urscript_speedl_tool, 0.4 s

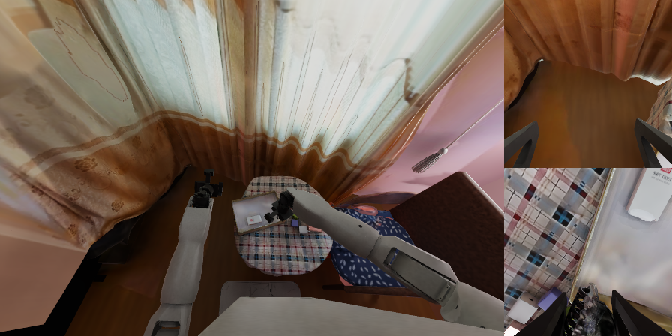R 151 841 306, -8 99 -7, -56 1 83, 42. L -218 731 442, -6 63 77, 99 14 -4, 89. Base. Camera 953, 0 80 60, 100 0 0

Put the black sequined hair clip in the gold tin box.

speedl(in_tool([0.017, 0.109, 0.006, 0.03, 0.00, -0.03]), a=5) # right
rq_move(150) # right
speedl(in_tool([0.000, 0.000, 0.000, 0.00, 0.00, 0.00]), a=5) # left
rq_move(2) # left
set_base([0.000, 0.000, 0.000])
